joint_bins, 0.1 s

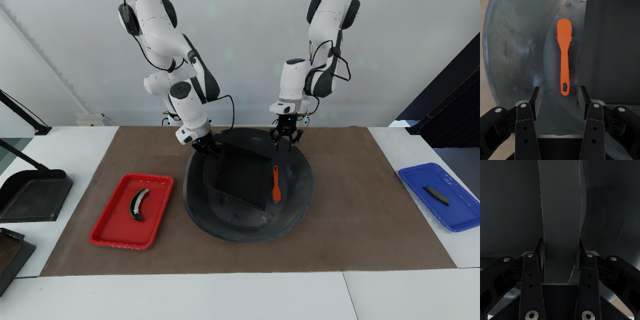R joints 28 -1 -3 -123 13 128 33, 487 -130 154, 3 20 -98, -23 -95 -20, 40. L joints -28 -19 -5 -142 19 145 -35, 478 187 196, 43 0 -90, -12 -99 -6, 50. Camera 977 -40 803, -58 4 -81, 3 100 3

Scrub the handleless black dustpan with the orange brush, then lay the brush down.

128 128 128 128 128 128 128 0 129 130 126 129 132 128 125 145
